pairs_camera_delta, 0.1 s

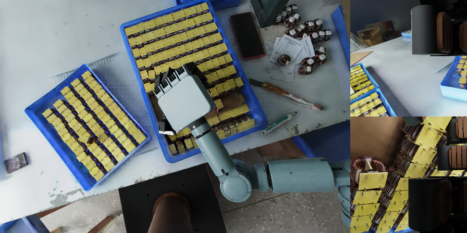R 14 -73 539, 35 -19 92, 19 97 13, 20, tips -69 -78 103, -75 -114 112, -47 -111 103, -14 -81 62, 5 -92 52. L -522 123 409, -26 -80 54, 96 -27 6, 147, tips -81 47 121, -118 210 87, -92 222 82, -12 82 61, 8 91 53. Camera 594, 0 -21 -98

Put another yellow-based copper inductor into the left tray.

R: position x=+0 y=+0 z=-2 rotation rx=+0.1 ry=+0.1 rz=-0.1 grip=-2 middle middle_x=+0 middle_y=+0 middle_z=+0 ring ring_x=+0 ring_y=+0 ring_z=+0 little little_x=+0 little_y=+0 little_z=+0 | L: position x=+0 y=+0 z=+0 rotation rx=+0.0 ry=+0.0 rz=-0.1 grip=+1 middle middle_x=+0 middle_y=+0 middle_z=+0 little little_x=+0 little_y=+0 little_z=+0
